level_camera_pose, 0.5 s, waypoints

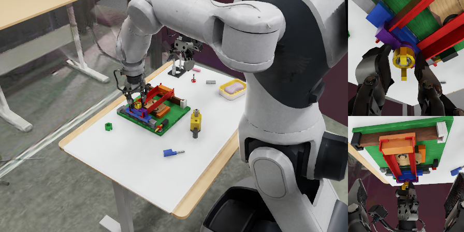R 18 718 1194, -25 93 -28, 73 -1 -68, 108. L -141 785 1021, 2 100 -1, 97 -2 22, 28. Camera 883, 0 64 77, 100 0 0
R505679549475593472573499432108 L465696505502600499597498522028

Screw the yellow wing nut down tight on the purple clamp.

R505679548475593472573499432109 L465696505501600499599499483000
